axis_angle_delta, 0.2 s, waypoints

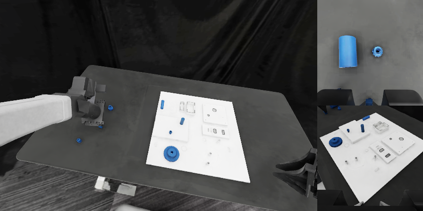R 287 -334 116, 48 64 -59, 79 -61 -2, 30. L 379 304 24, 46 10 -88, 15 -99 -3, 9. Camera 128 34 548, 61 6 -79, 17 -98 5

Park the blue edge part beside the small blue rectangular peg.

right position: 0.0 0.0 0.0; rotation: -0.80 -0.59 0.13 0.1
left position: 0.8 -0.6 0.1; rotation: -0.45 -0.74 -0.50 2.8; gripper: 0.0
